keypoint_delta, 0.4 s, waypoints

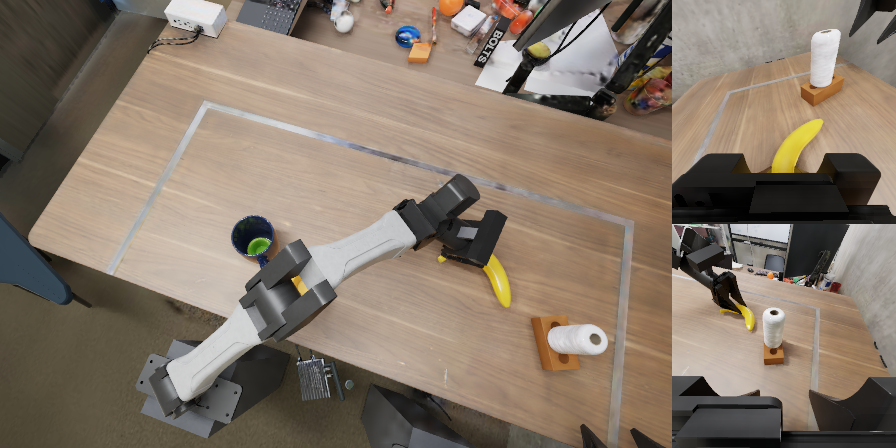R 445 671 -135, 10 49 87, 99 -10 -6, 74. L 299 748 189, 84 46 -31, -43 20 -88, 31. Camera 770, 0 95 32, 100 0 0

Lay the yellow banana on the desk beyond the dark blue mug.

R500500500500500500500500500 L415419510528484554496494501
